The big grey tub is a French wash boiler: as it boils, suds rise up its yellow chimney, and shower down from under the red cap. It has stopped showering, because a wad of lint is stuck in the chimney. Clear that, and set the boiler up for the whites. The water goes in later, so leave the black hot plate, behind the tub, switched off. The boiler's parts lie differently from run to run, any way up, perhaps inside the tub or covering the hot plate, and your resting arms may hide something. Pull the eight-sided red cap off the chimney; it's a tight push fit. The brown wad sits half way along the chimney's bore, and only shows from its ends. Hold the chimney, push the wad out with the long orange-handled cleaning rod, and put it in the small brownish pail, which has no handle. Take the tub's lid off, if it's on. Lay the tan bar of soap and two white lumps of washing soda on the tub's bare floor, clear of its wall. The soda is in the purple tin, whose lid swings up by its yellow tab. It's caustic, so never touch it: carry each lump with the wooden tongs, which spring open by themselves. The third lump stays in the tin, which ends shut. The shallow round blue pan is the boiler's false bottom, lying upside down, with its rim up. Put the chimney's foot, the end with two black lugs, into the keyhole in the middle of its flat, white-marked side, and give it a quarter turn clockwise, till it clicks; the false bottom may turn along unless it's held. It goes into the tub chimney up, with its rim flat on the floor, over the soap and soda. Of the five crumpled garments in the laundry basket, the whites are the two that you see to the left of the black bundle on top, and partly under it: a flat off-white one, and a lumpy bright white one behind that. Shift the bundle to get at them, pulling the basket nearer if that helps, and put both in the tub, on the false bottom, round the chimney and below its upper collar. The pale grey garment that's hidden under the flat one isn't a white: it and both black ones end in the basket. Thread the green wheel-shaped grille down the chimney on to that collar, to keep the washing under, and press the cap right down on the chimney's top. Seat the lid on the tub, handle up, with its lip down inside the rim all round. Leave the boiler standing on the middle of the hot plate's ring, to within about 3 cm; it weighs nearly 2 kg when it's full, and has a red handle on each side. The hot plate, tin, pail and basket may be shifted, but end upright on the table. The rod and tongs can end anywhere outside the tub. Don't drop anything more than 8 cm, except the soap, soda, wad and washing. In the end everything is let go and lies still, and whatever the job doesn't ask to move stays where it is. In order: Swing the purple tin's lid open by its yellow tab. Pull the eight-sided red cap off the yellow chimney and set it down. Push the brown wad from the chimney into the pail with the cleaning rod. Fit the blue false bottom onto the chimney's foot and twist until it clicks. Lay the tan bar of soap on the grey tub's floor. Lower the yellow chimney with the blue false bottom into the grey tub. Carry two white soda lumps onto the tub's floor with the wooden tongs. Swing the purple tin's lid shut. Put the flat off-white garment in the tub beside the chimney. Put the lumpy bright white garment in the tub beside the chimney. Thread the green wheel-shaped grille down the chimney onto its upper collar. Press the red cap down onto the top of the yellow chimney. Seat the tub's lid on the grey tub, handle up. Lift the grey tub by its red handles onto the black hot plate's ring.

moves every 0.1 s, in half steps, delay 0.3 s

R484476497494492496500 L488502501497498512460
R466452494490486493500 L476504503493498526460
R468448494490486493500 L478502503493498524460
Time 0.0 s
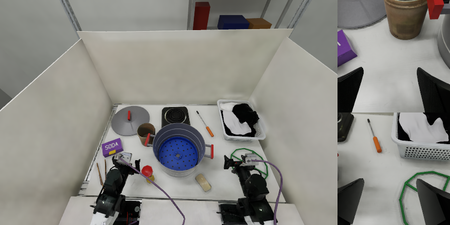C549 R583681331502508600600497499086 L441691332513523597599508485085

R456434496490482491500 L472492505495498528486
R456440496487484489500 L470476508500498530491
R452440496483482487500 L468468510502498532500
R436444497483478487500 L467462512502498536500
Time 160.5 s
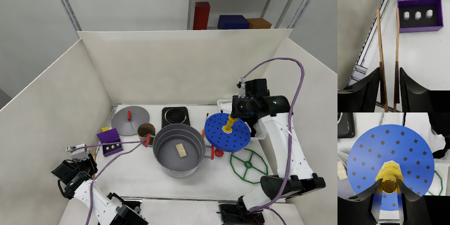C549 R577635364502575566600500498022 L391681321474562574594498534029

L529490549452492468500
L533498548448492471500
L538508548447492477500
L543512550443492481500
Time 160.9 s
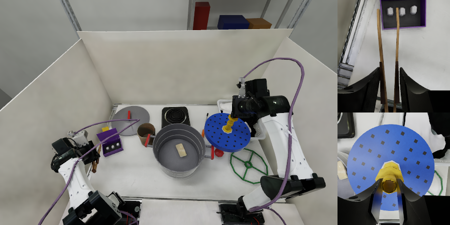C549 R577635364502575566600500498022 L394678331491580560593486533029

L533514526455490488500
L537516524456492494500
L539518520456492496500
L535514524460494498500
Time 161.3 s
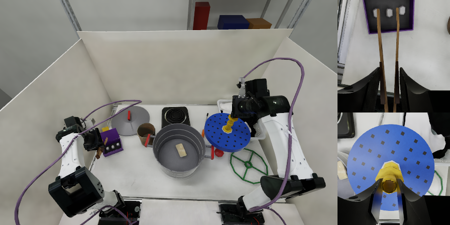C549 R577635364502575566600500498022 L399677344501591541593484534029

L539526524462496500500
L536530506464494502500
L530526504468494504500
L522522501474496503500
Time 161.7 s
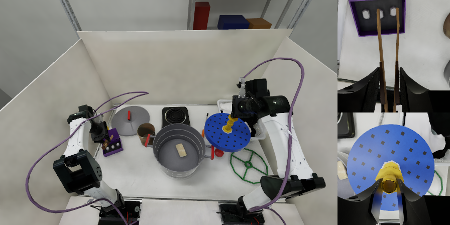C549 R577635364502575566600500498022 L404678352502597526593489536029

L516524493480496503500
L507526486484494503500
L505526484488496503500
L507530486488496501500
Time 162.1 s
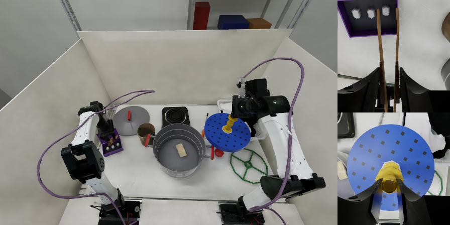C549 R577635364502575566600500498022 L409681356501599515593494536029

L507530486488498501500
L507536486488498499500
L505542484488498499500
L505546482488498499500
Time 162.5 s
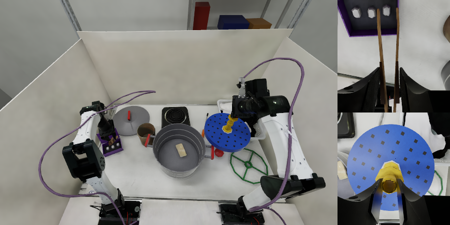C549 R577635364502575566600500498022 L409682356499599513593496538029

L505542482488498499500
L505534484490498499500
L505528486490498499500
L505528484490498499500
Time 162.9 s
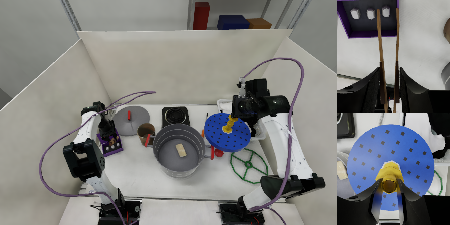C549 R577635364502575566600500498022 L409684356499599513593496538029

L505528482488498499500
L505528482488498499500
L505522484490498499500
L503514488492498500500
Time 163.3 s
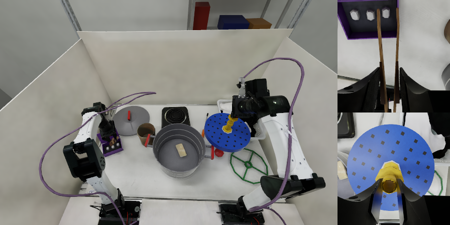C549 R577635364502575566600500498022 L409684357499599513593496538029

L502504494
hold
hold
hold
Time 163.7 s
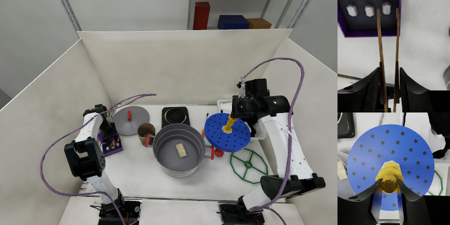C549 R577635364502575566600500498022 L410688355500600509592497539029

hold
L498508494
L494516492500502500500
L494526492
L494528498
L492518506506502502500
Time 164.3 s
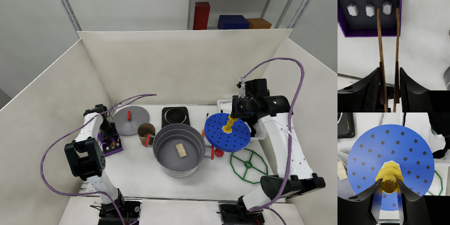C549 R577635364502575566600500498022 L410688354499600508592498539029

L493516510508502502500
L493514510508502502500
L492516508506502502500
L494510508506502502500
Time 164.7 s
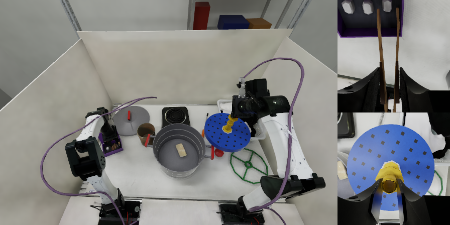C549 R577635364502575566600500498022 L410693352500600505592498539029

L492512508506502502500
L494514508506502502500
L494514506
L494510506
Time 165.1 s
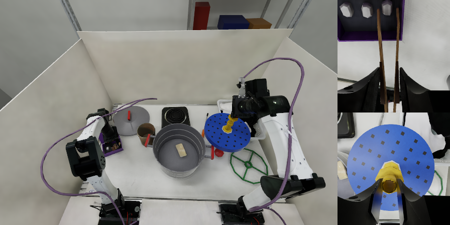C549 R577635364502575566600500498022 L410695353500600506592498539029

L492504508
L492500506
L494500506
L494500504
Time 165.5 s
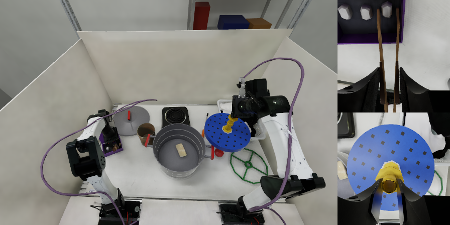C549 R577635364502575566600500498022 L410697353500600507592498539029

L494500504
L494500504
L496498502
L496498502
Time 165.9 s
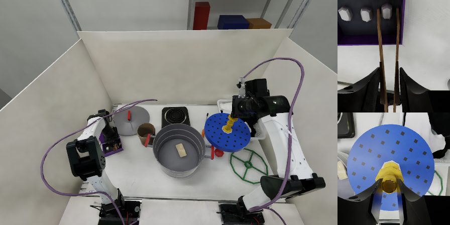C549 R577635364502575566600500498022 L410697353499600508592498539029

hold
hold
hold
hold
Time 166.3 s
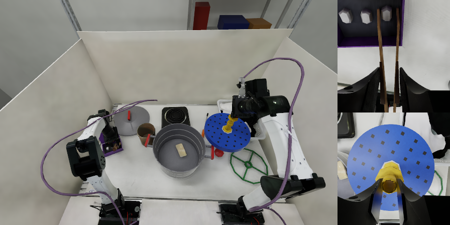C549 R577635364502575566600500498022 L410697354499600508592498538029

hold
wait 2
L500498500500500500488
L500498500500500500488
L500498500500500500491
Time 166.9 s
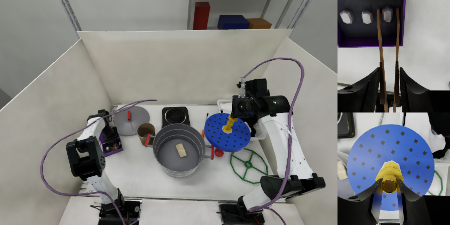C549 R577635364502575566600500498022 L409697354499600509592498538029

L500498500500500500494
L500498500500500500494
L500498500500500500494
L500498500500500500504
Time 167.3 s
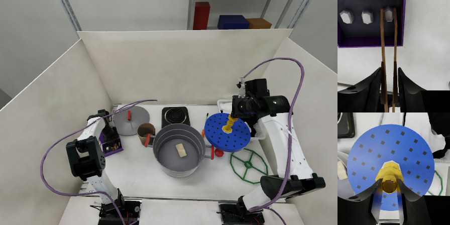C549 R577635364502575566600500498022 L409697354499600509592498538024

hold
L500478500
L500460500
L500446500
L498438504
L500444504
L500450500
L500462498
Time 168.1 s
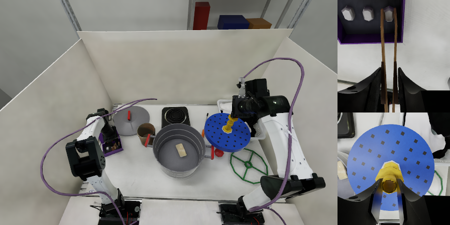C549 R577635364502575566600500498022 L409695353499600508592498538024

L500470500
L500476502
L500478504
L498478506
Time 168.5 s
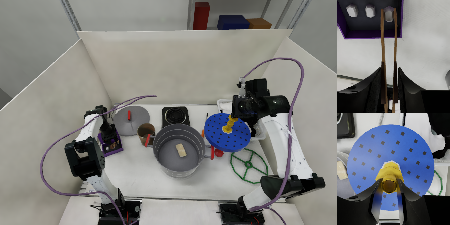C549 R577635364502575566600500498022 L409690354499600508592498538024

L498478508
L498480508
L498484504
L500492500
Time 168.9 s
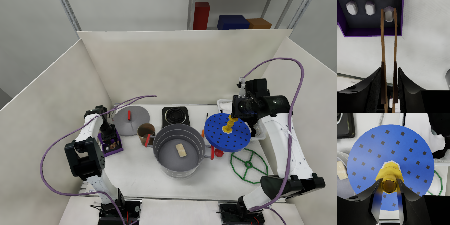C549 R577635364502575566600500498022 L409689353500600507592498538024

hold
hold
hold
hold
